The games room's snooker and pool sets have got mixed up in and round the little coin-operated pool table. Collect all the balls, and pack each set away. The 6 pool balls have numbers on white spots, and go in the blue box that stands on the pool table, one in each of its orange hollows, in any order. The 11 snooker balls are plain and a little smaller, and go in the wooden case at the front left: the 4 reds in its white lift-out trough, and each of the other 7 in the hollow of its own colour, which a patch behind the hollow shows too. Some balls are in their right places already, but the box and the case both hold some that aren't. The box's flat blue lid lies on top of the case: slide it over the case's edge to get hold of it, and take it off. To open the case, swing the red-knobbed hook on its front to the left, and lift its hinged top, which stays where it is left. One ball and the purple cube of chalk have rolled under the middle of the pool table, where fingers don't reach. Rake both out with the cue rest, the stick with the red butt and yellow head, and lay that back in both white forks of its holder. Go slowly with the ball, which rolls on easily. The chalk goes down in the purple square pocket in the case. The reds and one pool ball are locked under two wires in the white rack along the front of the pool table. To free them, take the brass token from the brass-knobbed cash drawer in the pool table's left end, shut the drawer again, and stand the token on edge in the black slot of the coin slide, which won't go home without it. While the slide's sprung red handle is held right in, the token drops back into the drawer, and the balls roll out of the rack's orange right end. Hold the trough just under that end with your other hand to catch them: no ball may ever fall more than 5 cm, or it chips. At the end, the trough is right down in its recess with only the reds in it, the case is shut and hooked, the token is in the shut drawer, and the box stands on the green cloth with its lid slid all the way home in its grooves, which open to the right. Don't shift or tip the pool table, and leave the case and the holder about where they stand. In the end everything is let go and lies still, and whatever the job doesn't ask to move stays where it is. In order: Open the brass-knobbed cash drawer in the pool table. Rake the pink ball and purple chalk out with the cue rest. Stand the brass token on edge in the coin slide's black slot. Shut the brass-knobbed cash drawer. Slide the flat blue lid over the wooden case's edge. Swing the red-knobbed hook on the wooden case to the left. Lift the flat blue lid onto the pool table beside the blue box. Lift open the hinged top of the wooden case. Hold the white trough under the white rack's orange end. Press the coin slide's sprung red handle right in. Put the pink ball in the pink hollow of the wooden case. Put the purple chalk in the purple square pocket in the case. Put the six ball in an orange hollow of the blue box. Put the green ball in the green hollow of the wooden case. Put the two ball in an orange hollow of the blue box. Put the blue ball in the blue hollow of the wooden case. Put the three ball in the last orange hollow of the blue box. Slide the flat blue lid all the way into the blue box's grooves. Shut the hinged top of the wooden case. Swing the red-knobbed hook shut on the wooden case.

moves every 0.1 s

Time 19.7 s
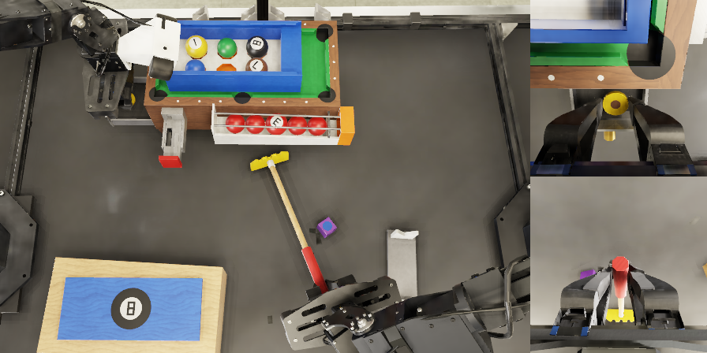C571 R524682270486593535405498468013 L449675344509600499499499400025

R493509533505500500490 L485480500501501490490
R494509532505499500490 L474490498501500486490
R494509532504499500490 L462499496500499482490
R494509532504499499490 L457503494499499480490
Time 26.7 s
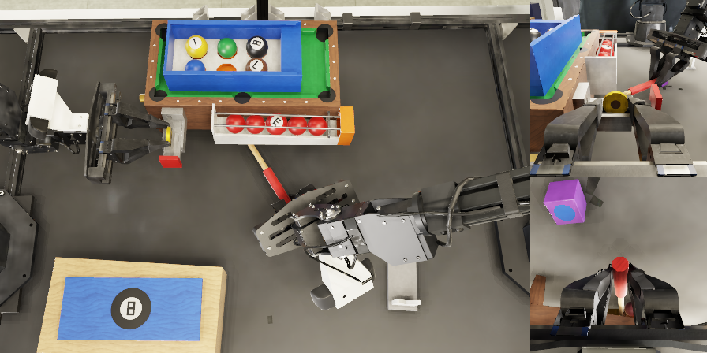C571 R512687303477588541413499451013 L469666324600499498498499400025

R507498485
R507498486
R508499486499500499490
R508499486
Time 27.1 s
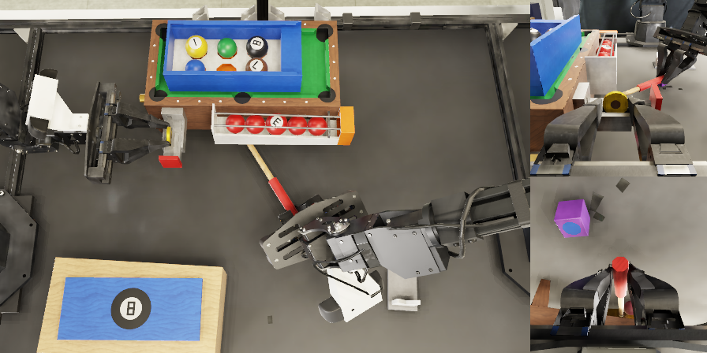C571 R515686298477589540413499451013 L469666324600499498498499400025

R508499486
R508499486499501499490
R508499485
R508499486
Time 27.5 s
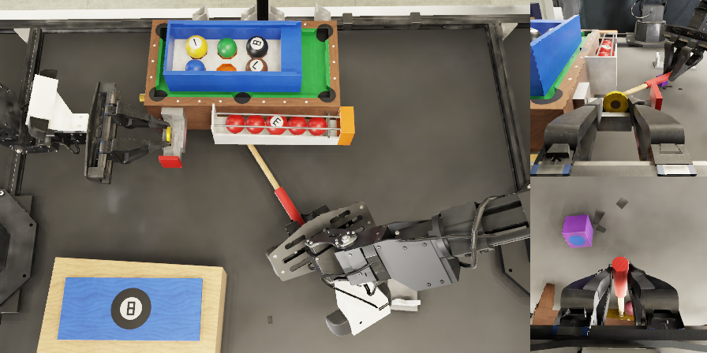C571 R517685293477589539413499451013 L469666324600499498498499400025

R508499486499500499490
R508499486
R508499486
R508499486499501499490
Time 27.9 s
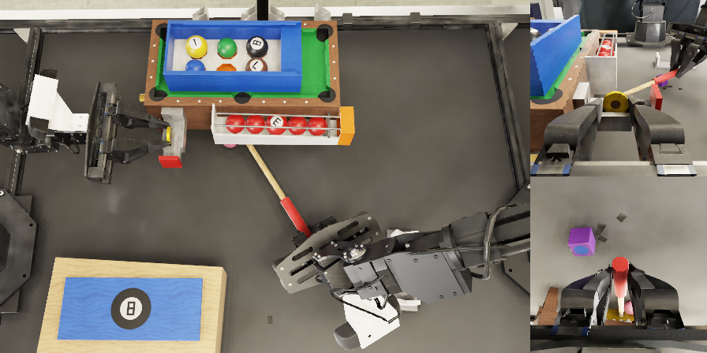C571 R519684289478590538413499451013 L469666324600499498498499400025

R508499486
R508499486498500499490
R508499486
R508499486
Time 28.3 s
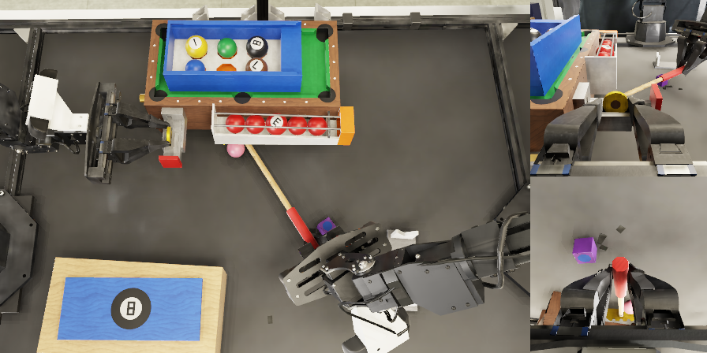C571 R522683285478590537413499451013 L469666324600499498498499400025

R508499486
R508499486499501499490
R508499486
R508499486498501499490
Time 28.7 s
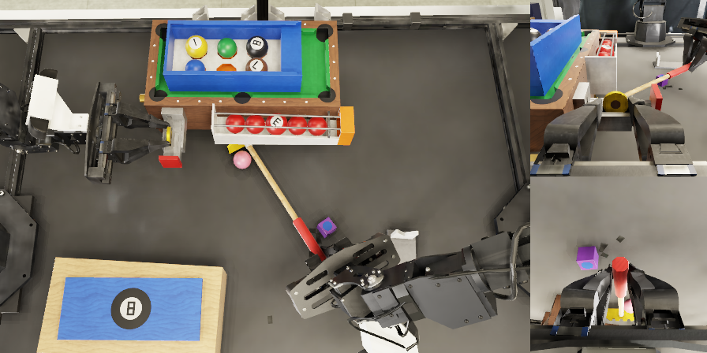C571 R524682281479591536413499451013 L469666324600499498498499400025

R508499486
R508499486
R507499486499500498490
R507498486
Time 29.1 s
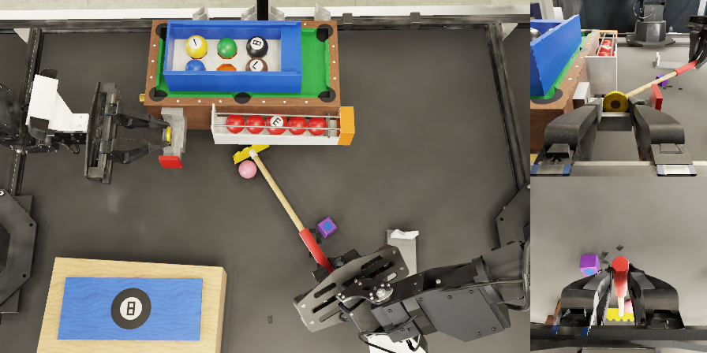C571 R526681276480592535413499451013 L469666324600499498498499400025

R507498487499501498490
R506498486
R505497485498501500490
R505496485
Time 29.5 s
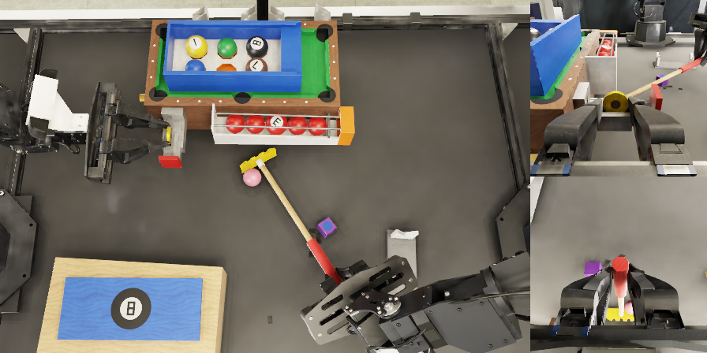C571 R529681272481592534413500452013 L469666324600500498498499400025

R505496486498500500490
R506498486
R506498486
R507498485499500499490
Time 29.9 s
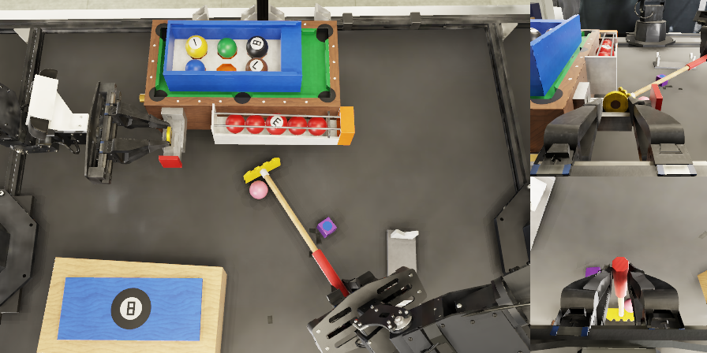C571 R530680268481593532413499451013 L469666324600500498498499400025

R507498485498500499490
R506498486
R506498486498501499490
R506498486
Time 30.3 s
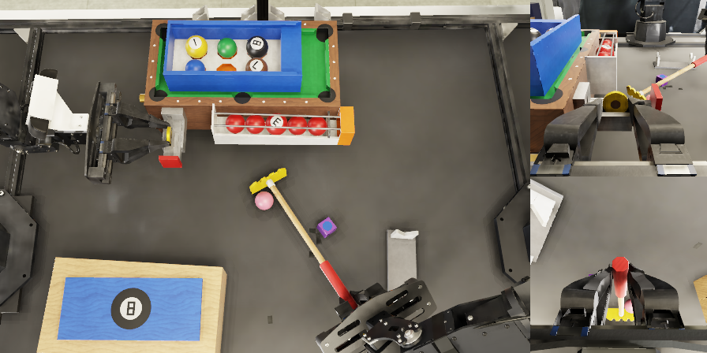C571 R533679264482594531413499451013 L469666324600500498498499400025

R503498489
R500498493
R498499496
R498498497
